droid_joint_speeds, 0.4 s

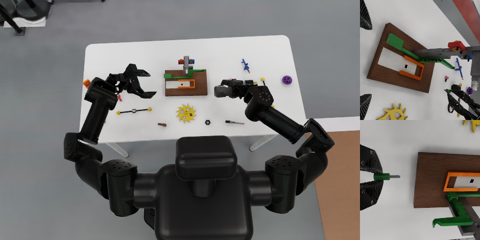R joints -37 -49 56 -110 18 39 43, 530 -168 68, 49 28 -82, 85 2 52, 11. L joints -33 45 -34 -81 20 18 -59, 536 179 97, 26 -76 -59, -94 -33 2, 95. Camera -24 57 1250, 30 0 -95, -2 -100 -1

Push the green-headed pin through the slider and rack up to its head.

[-0.08, 0.35, 0.11, 0.19, 0.20, 0.11, -0.15, 1.00, 0.00, 0.00, 0.00, 0.00, 0.00, 0.00, 0.00, 0.00]
